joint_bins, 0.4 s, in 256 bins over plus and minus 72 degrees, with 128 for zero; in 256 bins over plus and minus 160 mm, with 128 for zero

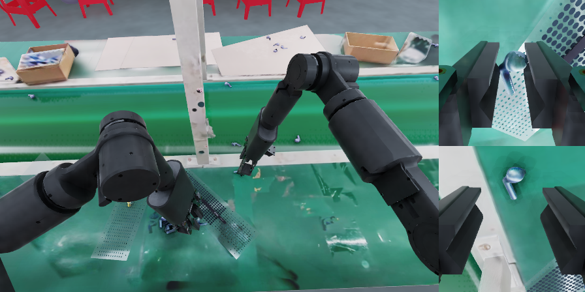R joints -26 102 86 -27 9 85 114, 637 -106 63, 7 20 -98, -98 20 -2, 39. L joints -132 -111 146 -72 -33 101 -144, 472 22 61, -5 -19 -98, 98 -22 0, 16. Torso joints 111. Base. Camera 308 -45 613, 58 1 -81, 1 -100 -1

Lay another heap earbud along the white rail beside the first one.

117 129 114 101 134 142 145 130 128 128 128 128 128 128 128 40 128 128 128 128
